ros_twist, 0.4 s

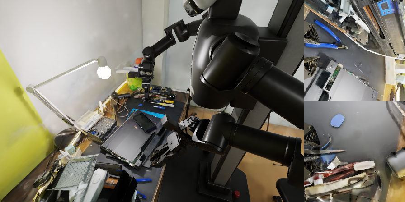R 388 -230 17, 0 0 -100, 13 -99 0, 19. L 190 303 100, 63 35 -69, 36 -92 -14, 22. Camera 85 662 717, 23 -76 -61, -96 -29 0

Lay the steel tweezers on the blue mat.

right_twist: {linear: {x: 0.002, y: 0.001, z: 0.001}, angular: {x: 0.00, y: 0.00, z: 0.00}}
right_gripper: {position: 0.016}
left_twist: {linear: {x: 0.000, y: 0.000, z: 0.000}, angular: {x: 0.00, y: 0.00, z: 0.00}}
left_gripper: {position: 0.023}
